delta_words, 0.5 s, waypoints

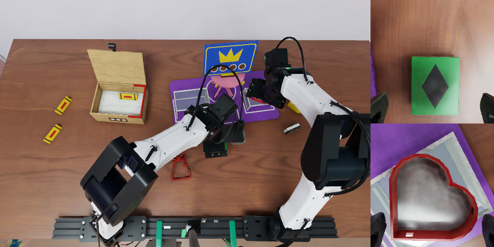R 294 725 376, 12 95 27, 92 -1 -39, 83. L 121 719 202, 36 93 1, 3 0 -100, 79. Camera 793, 1 94 35, 100 -1 0

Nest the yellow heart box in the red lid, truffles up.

R right 12 up 46 near 5 tipaway 4 ccw 8 open 1 L right 0 tipaway 0 open 1
